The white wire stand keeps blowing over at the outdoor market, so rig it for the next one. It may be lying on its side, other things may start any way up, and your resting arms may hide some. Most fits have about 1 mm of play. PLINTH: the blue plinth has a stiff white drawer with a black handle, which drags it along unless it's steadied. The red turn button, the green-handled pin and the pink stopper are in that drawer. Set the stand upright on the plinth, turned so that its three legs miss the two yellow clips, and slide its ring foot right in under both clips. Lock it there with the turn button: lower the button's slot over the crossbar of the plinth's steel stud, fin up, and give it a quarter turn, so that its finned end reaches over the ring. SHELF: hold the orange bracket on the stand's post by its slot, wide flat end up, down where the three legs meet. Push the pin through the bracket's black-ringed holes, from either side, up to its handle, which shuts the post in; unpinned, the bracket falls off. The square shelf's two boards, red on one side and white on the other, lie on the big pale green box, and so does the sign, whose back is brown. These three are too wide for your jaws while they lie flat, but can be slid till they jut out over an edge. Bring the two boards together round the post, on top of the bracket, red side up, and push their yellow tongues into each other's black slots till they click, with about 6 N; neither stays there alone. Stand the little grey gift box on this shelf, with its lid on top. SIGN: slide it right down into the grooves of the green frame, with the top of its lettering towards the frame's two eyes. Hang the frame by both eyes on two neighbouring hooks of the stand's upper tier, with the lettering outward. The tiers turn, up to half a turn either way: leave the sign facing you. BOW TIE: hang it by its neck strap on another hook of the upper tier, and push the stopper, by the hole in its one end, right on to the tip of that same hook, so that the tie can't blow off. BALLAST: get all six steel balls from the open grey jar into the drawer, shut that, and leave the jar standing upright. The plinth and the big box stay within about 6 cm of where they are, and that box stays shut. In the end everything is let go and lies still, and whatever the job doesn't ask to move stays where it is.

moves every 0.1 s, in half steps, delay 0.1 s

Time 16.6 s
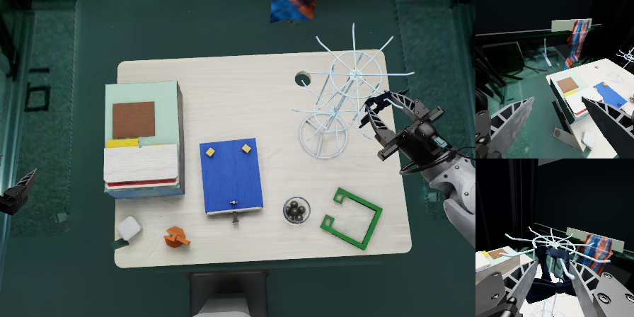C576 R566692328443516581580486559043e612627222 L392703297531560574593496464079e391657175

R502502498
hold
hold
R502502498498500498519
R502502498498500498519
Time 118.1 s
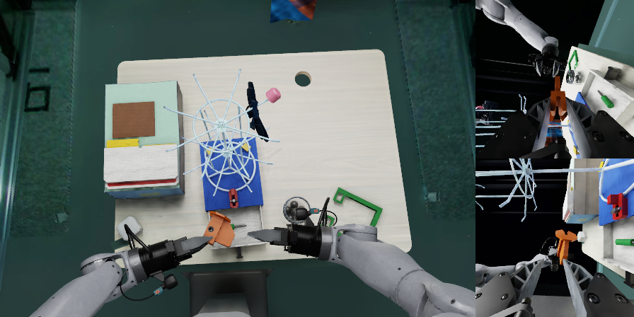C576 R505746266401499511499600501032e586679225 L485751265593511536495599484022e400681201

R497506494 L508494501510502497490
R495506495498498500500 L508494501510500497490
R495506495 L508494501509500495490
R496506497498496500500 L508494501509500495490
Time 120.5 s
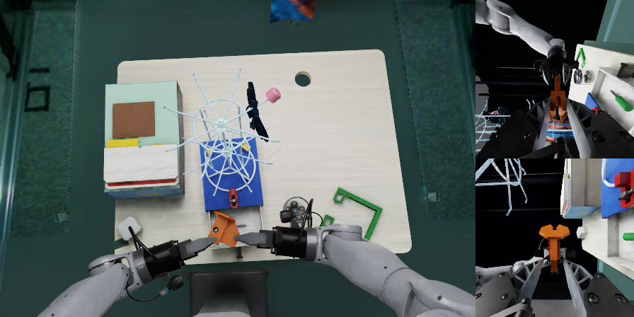C576 R497749264400500507500600498032e582682226 L488749265593501536500600497022e404684202

R490500499
R490500501
R490500501
R488498502
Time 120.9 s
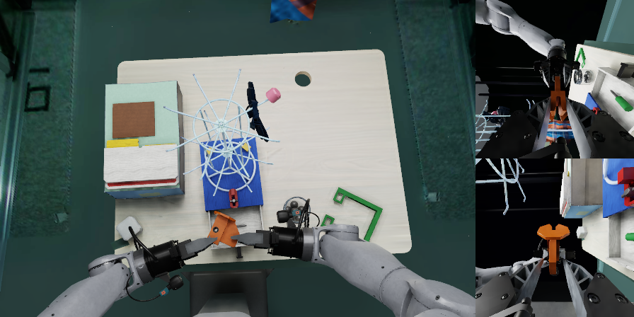C576 R495749264400500506500600498032e582683226 L488749265593501536500600497022e404684202

R488498502
R490498501
R490500501
R490500501
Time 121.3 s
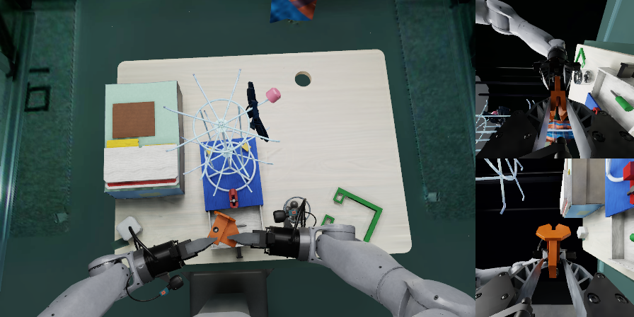C576 R493749264400500506500600497032e581683227 L488749265593501536500600497022e404684202

R490498501
R494498501500500500468
R498500500500500500468
R500500502500500500483
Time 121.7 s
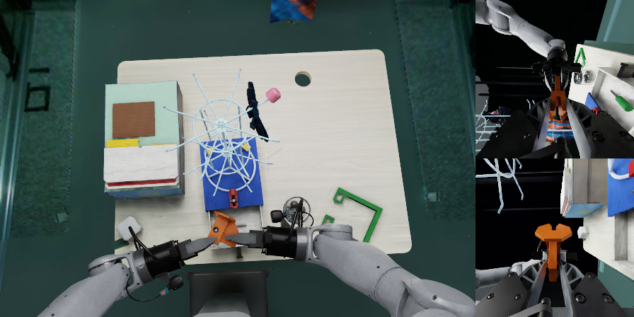C576 R492749264400500506500600497013e580683227 L488749265593501536501600497022e404684202

R498500500500500500491
R498500500500500500491
R500500500500500500491
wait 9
L500500500500500500514
L500500500500500500512
L500500500500500500510
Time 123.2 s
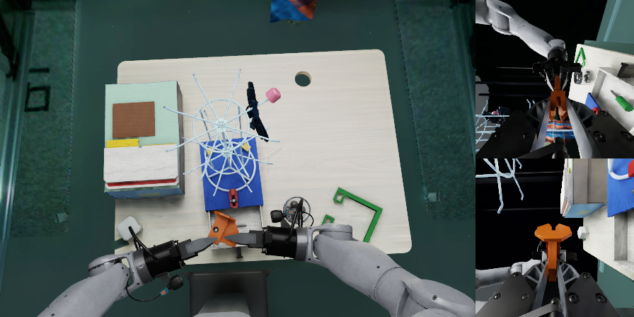C576 R492749264400500506500600498010e580683227 L488749265593500536501600497033e404684202

hold
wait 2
R501502504503500496491 L487500496
R503504508507502493491 L477500491
R505500509511502494491 L470504488496500501500
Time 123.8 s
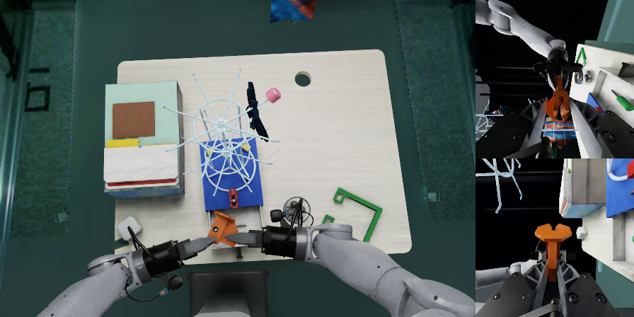C576 R492750264400502507502600499010e581683226 L487749265593500536501600498033e403684202

R505502507511502494491 L468506488
R503504510509502493491 L466506488
R505504509509502493491 L466506488
R503500508507502495491 L473506491
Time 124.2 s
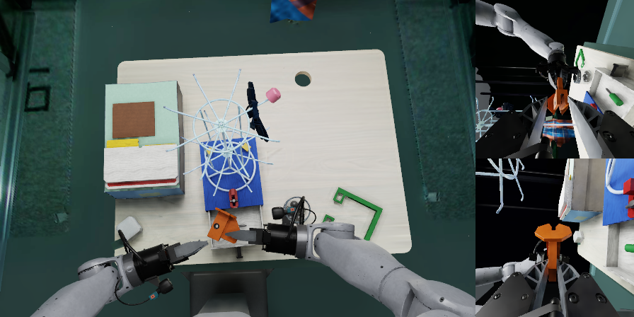C576 R492750266401506508507600506010e582682226 L481749263593500536502600496033e401682202

R506504513515504490491 L481514496485494506500
R509508521524506483491 L486520500473492508500
R508504515517504488491 L494510497482496502500
R508502515519504487491 L498514502480494503500
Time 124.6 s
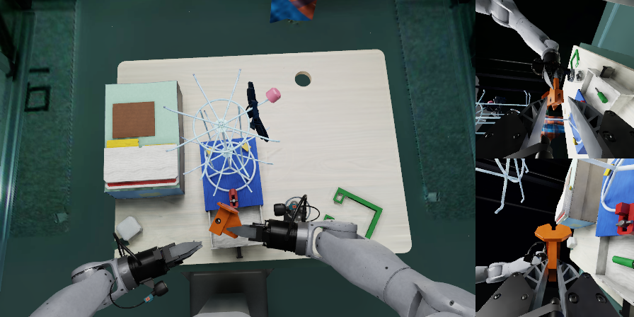C576 R493752269402513513516597517010e585680225 L478751262592507538499599485033e399680199

R509508523526504482491 L501522506469490506500
R508502517517502490491 L502512502478494505500
R508504517517504488491 L501512504478494505500
R507508523524506483491 L501520508471490506500
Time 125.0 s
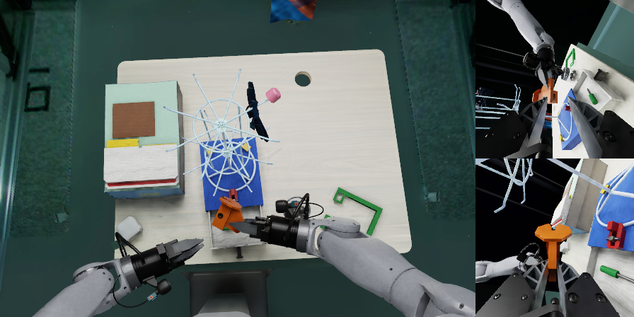C576 R495753273404521518526592530010e587679225 L479755263590517541497595468033e398679197

R506502515517504490491 L503510504480494503500
R506504515517504488491 L502512502478494503500
R509508523526506482491 L503522506469490506500
R506502515519504489491 L503512504480494503500
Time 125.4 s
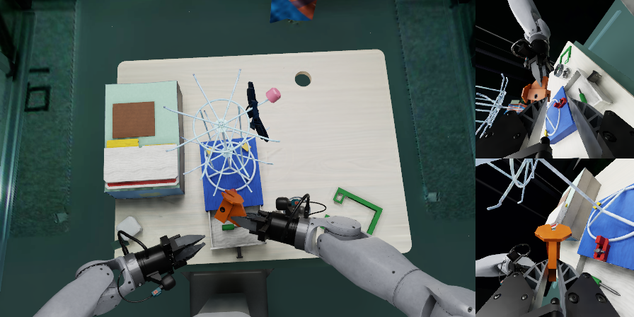C576 R496755278408529527539581545010e589677224 L480760265585531542495585447033e398679196

R506504515517504488491 L505510505480494503500
R509508523524504483491 L503520506469490506500
R506502515517504490491 L505510505480494503500
R506504515517504488491 L505512505480494503500
